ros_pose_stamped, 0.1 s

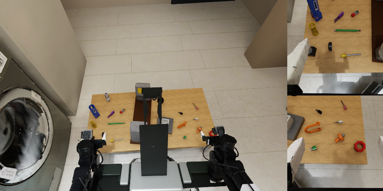R 142 -333 544, 87 -1 -50, 4 -100 8, 101. L 143 327 561, 89 -1 -45, 0 -100 3, 101. Camera -189 39 1439, 56 1 -83, -3 -100 -3
right_pose: {position: {x: 0.1419, y: -0.3327, z: 0.5442}, orientation: {x: 0.865, y: 0.039, z: 0.500, w: 0.026}}
right_gripper: {position: 0.1010}
left_pose: {position: {x: 0.1431, y: 0.3271, z: 0.5612}, orientation: {x: 0.852, y: 0.009, z: 0.524, w: 0.014}}
left_gripper: {position: 0.1010}

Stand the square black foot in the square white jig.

left_pose: {position: {x: 0.1465, y: 0.3267, z: 0.5611}, orientation: {x: 0.860, y: 0.012, z: 0.510, w: 0.013}}
